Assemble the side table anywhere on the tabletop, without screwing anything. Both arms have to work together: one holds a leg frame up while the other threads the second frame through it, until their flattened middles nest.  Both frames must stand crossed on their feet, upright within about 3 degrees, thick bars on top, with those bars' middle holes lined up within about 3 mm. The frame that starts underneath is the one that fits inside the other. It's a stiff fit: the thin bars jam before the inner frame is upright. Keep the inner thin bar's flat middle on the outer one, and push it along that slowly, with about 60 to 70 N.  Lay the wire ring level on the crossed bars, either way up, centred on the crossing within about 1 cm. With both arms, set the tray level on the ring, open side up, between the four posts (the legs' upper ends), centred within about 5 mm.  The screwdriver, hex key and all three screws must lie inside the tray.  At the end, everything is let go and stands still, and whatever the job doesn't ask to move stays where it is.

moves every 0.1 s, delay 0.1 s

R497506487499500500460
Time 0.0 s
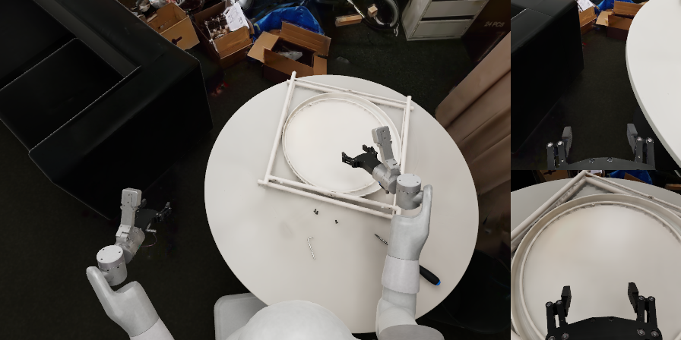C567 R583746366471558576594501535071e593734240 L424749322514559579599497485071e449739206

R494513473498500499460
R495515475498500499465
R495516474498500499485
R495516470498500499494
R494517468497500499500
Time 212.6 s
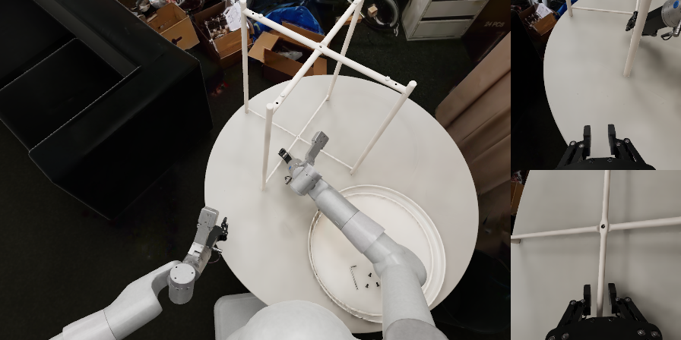C567 R530773377487571570576552461022e590717271 L474749310526558577595500468022e393691216

R510486476501496497500
R513489471502491494500
R514494475502492494500
R515498474503492494500
R515498470503489492500
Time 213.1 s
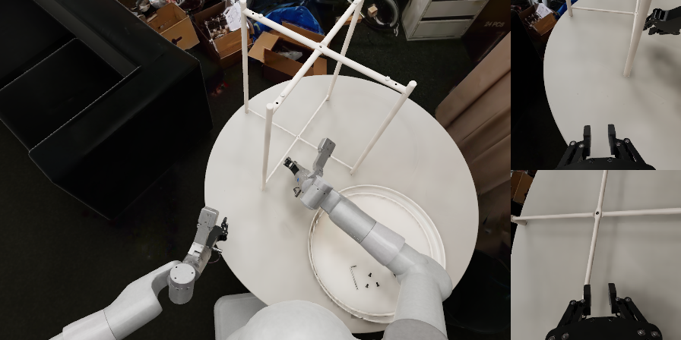C567 R534766365484569570583548471022e604716264 L474749310526558577595500468022e393691216

R514500475502490493500
R515499475503490493500
R516499470504488492500
R514501475502491493500
R514501475502491493500
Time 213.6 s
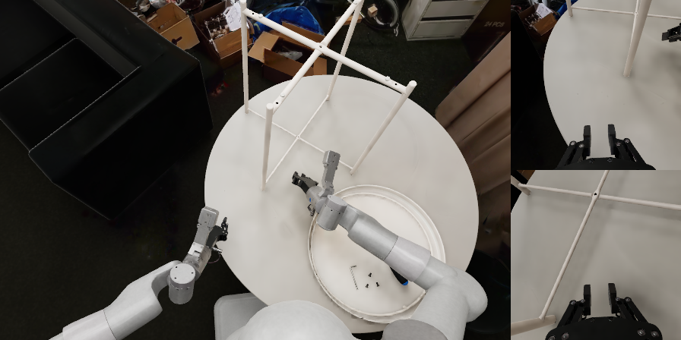C567 R540765351479568571592538491022e618710257 L474749310526558577595500468022e393691216

R514499471504488492500
R514501476502491493500
R514502475502491493500
R514500470504488492500
R514502474502490493500
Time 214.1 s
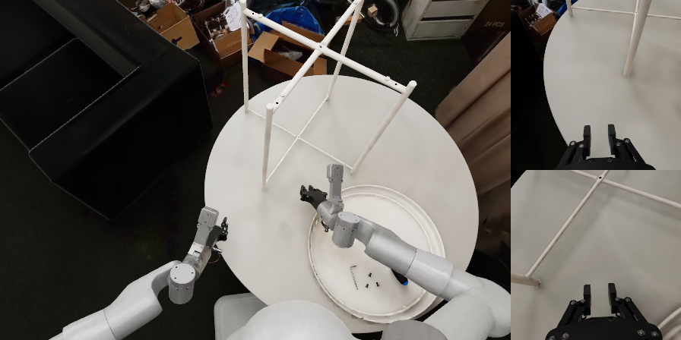C567 R545764339474566570596526511022e628703249 L474749310526558577595500468022e393691216

R514503474501491493500
R515502470503489492500
R514504473502490494500
R514505473502491494500
R515504470503489492500
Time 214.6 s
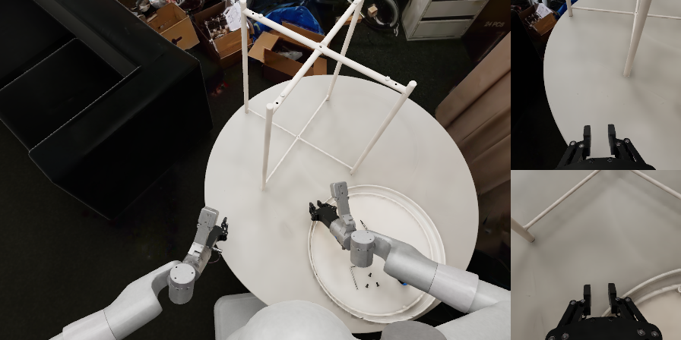C567 R552765325469566568594513530022e637692242 L474749310526558577595500468022e393691216

R514506471502490493500
R514508472502492494500
R514510468502491493500
R510509476501493495500
R507517489
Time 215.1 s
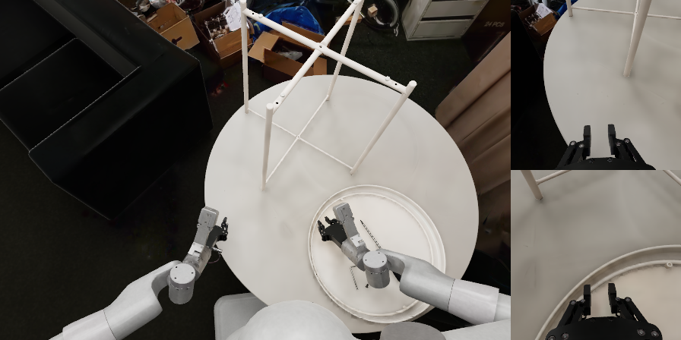C567 R558769311465567566589500546022e641683236 L474749310526558577595500468022e393691216

R505526497
R501526498
R497519500
R493509503
R492503505e496513499
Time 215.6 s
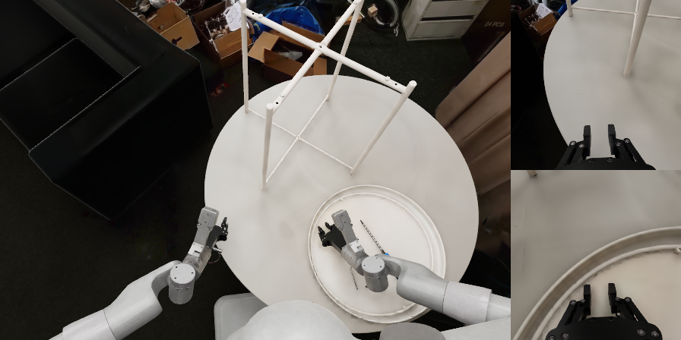C567 R559778310465567566588499547022e640687236 L474749310526558577595500468022e393691216

R491501506e496512499
R492502505
R495501504
R499501502
R506488498
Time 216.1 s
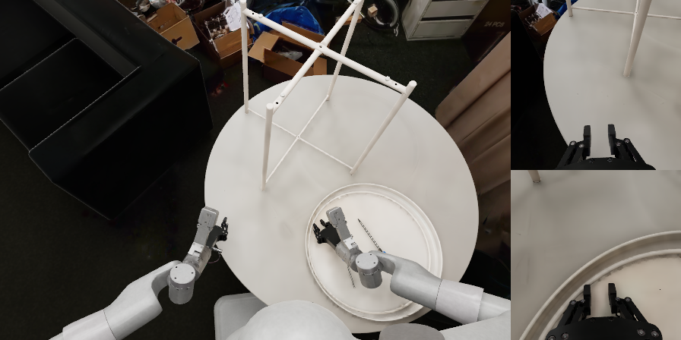C567 R555778312465567566588499548022e639690236 L474749310526558577595500468022e393691216

R512474495
R511475497
R520481502502503502500
R528483504503505505500
R527489502502504502500
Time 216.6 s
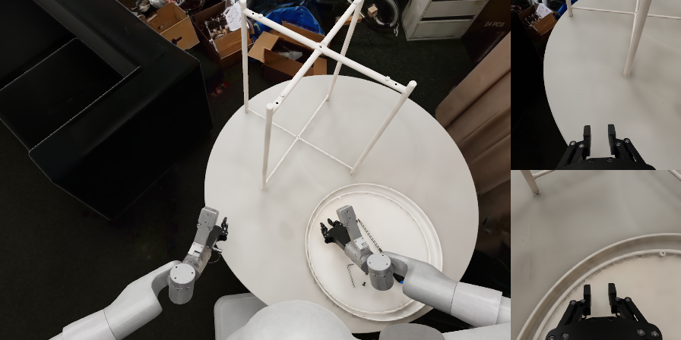C567 R561769311464565567589502545022e642680233 L474749310526558577595500468022e394692216

R528492501502505502500 L513502504498500501500
R531490503503506505500 L526503508
R538492503503507505500 L534501511498502499500
R526496501502504502500 L520501506
R524498497500505500500 L520501507
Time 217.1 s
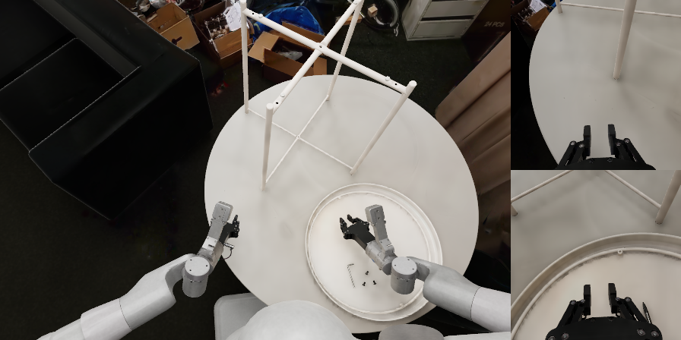C567 R576764313467559574593507536022e643668230 L484751312527561574594499467022e399700224

R529496496500507502500 L528504508498500500500
R535496495501508502500 L537505508497502500500
R526498496501506501500 L525502507
R525500492500506500500 L525502506
R529500489499508500500 L530505507499501500500
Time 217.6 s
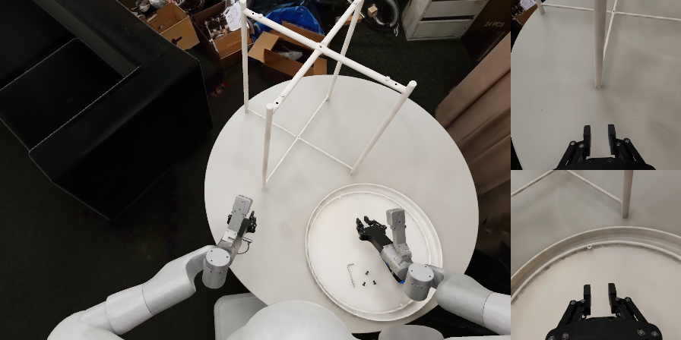C567 R589762312474557578596510525022e643661228 L496753316527563573594499466022e407709233

R533501486498509500500 L537506507498502500500
R522499491499506500500 L524503505
R522500489499506499500 L525503504499501500500
R526501485498509499500 L530506505499501500500
R531503481497510499500 L537506505499502500500
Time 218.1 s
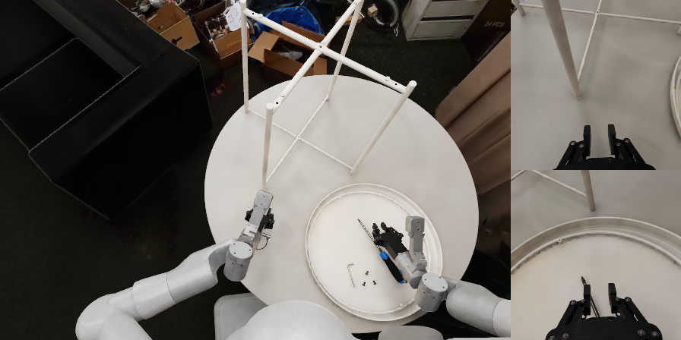C567 R602762306485558580599510511022e642654227 L511755319528565570593498464022e419716242

R520501488498506499500 L525504503
R520502487498506499500 L525504502500502500500
R525503482498509499500 L530507502
R529504479497510498500e497489505 L536507502500502500500e532513507
R519502486497507498500e497492505 L524505501e523510503
